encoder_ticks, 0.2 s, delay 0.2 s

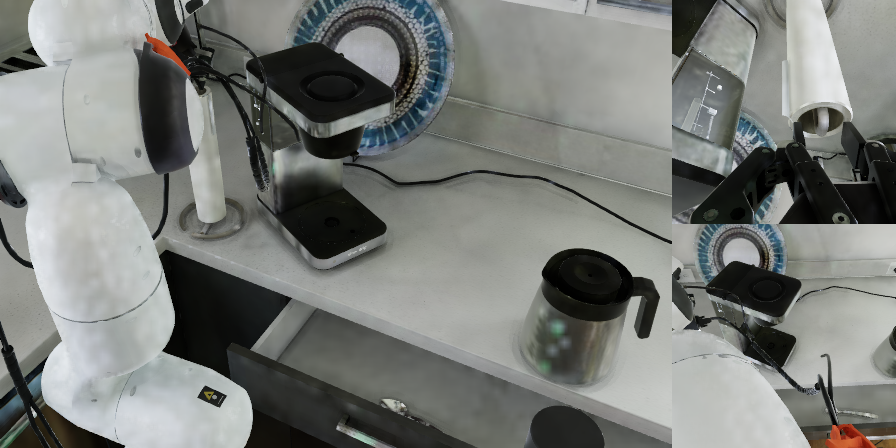R joints -26 -4 29 -112 -12 136 26, -13 658 324, 14 44 -88, -96 28 -2, 37. Camera 193 -501 909, 4 78 -63, 100 -5 0
1756,2006,2378,770,1911,3600,2338,37

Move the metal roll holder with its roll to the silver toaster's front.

1756,2029,2379,772,1897,3618,2363,34
